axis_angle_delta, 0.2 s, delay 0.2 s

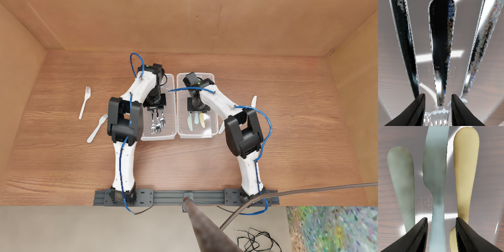R 404 -41 28, 9 -2 -100, 3 -100 2, 31. L 391 158 31, -24 -1 -97, 13 -99 -2, 27. Camera 26 37 899, 32 -4 -95, 0 -100 4

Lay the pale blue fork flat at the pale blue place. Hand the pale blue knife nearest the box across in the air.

right position: 1.3 -0.3 9.1; rotation: 0.46 -0.07 -0.89 4.8; gripper: 3.1
left position: 0.0 2.0 10.7; rotation: -0.14 -0.92 -0.36 9.8; gripper: 2.8
